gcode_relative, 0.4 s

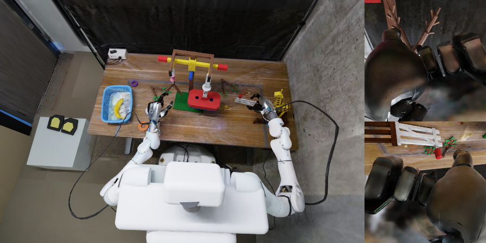R 526 -375 174, 36 49 -80, -89 44 -13, 50, tips -32 -132 241, -30 -194 243, -7 -144 142, 13 -145 137, 32 -150 128. L 489 141 248, 77 -59 -23, 59 53 62, 42, tips -35 144 233, -37 197 234, -12 152 144, 5 158 133, 24 163 123. Camera -47 28 1254, 36 2 -93, 6 -100 0

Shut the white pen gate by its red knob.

T1 G91 G1 X41.5 Y20.1 Z-13.0 A5.1 B1.1 C-1.7 S49.1
T2 G91 G1 X-4.8 Y-12.2 Z20.8 A6.5 B-4.3 C2.1 S41.8
